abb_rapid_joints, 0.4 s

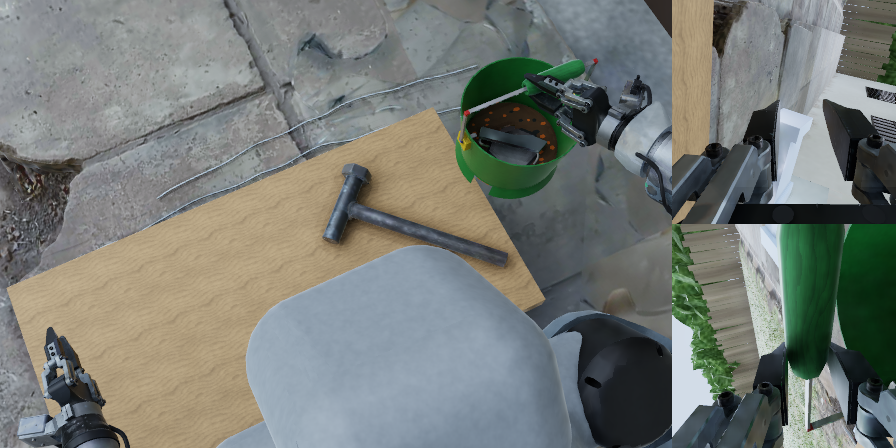R joints -116 44 74 109 151 -32 10, 408 -446 453, 89 34 -30, -31 -1 -95, 25. L joints 112 -66 -35 -128 -123 -14 -2, 380 295 359, 95 3 -32, 31 19 93, 28. Camera -29 67 1481, 33 -16 -93, -43 -90 0
T_ROB_R: MoveAbsJ [-116.2,44.3,74.0,109.0,151.4,-32.2,9.6], vmax, fine, tool0;
T_ROB_R: g_MoveTo 25.3;
T_ROB_L: MoveAbsJ [111.6,-65.6,-35.4,-127.8,-123.2,-14.2,-2.4], vmax, fine, tool0;
T_ROB_L: g_MoveTo 27.9;

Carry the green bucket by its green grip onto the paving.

T_ROB_R: MoveAbsJ [-118.5,41.0,78.2,97.1,153.9,-37.7,6.7], vmax, fine, tool0;
T_ROB_R: g_MoveTo 0.0;
T_ROB_L: g_MoveTo 30.2;
